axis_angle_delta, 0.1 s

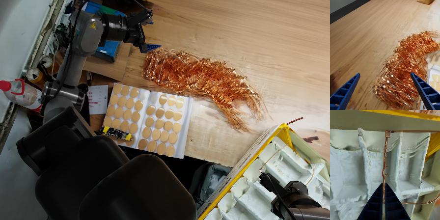R 392 -318 284, 25 1 -97, 96 16 25, 4. L 438 418 259, 75 -30 -59, -38 -92 -1, 101. Camera 146 0 1135, 14 17 -97, 77 -64 0

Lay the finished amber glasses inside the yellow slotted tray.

right position: -0.4 -0.1 -3.1; rotation: -0.06 0.85 -0.52 0.7; gripper: 0.0
